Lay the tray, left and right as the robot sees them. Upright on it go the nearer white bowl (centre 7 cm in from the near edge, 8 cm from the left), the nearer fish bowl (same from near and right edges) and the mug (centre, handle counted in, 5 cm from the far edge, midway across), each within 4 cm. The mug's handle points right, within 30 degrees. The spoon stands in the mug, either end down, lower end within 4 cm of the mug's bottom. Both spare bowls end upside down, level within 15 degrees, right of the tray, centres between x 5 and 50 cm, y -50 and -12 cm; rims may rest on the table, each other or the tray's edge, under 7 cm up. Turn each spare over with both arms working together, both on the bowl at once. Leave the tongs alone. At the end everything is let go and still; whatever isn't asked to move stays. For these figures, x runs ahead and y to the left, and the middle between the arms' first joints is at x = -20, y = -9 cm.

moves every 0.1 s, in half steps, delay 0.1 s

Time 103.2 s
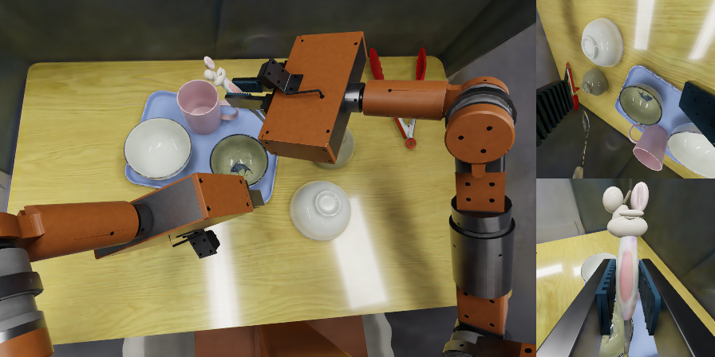C572 R491595314416544532533495594017e575603228 L494612272548584526418554479089e420610221

R408498570511508537490
R412500571511508537490e512494545
R425496556507506531490e523492560
R442500545508504521490
R459500533507502517490
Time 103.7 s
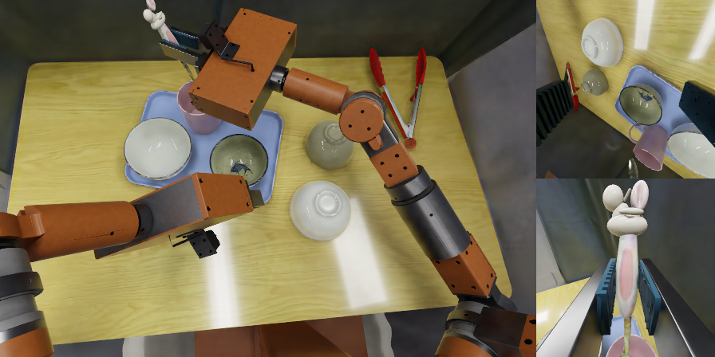C572 R467593332409510541541499591017e577602237 L494612272548584526418554479089e420610221

R474504520503502508490
R489502511
Re511500513
Re511502511
hold
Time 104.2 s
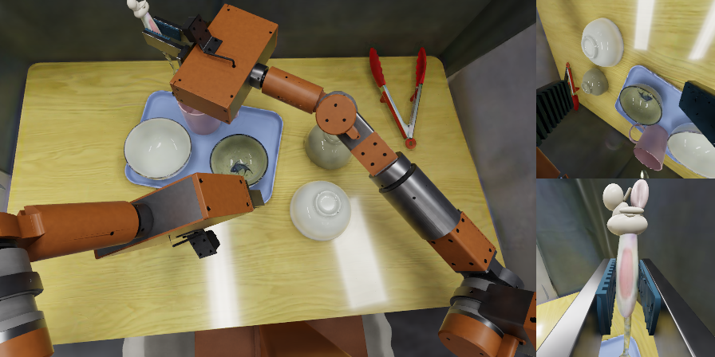C572 R462593335409503542542500591017e579600244 L494612272548584526418554479089e420610221

hold
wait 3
R500510500
R502522498
R506544499498498496490
R508562499497500494490
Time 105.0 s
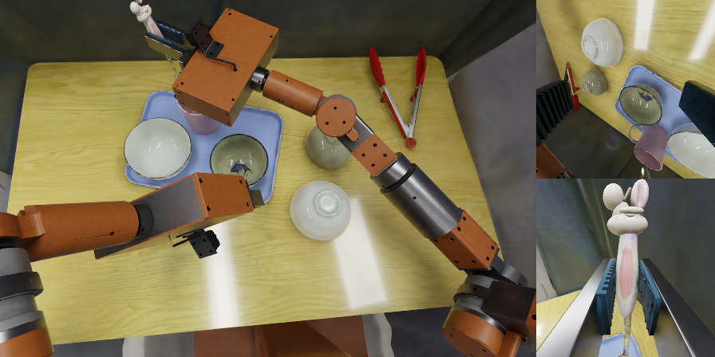C572 R463597335409503542542500591017e582600245 L494612272548584526418554479089e420610221

R508572499499500494490
R508576497499500494490e538502529
R510572499497500492490
R508562499497498494490
R506546501
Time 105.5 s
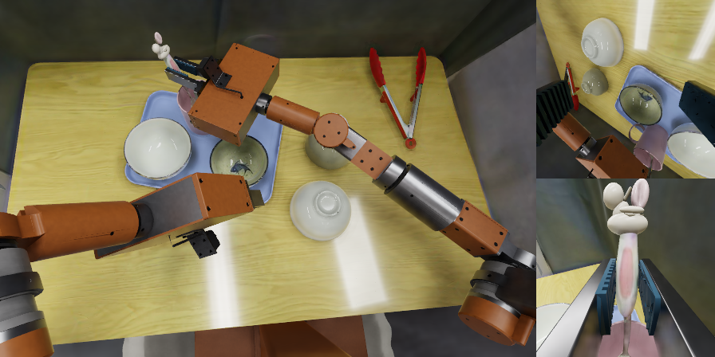C572 R465616335410510542542500591017e589601250 L494612272548584526418554479089e420610221

R506534501
R504522500500502498490
R502512500
R500506498500500498526
R500502500500500498527
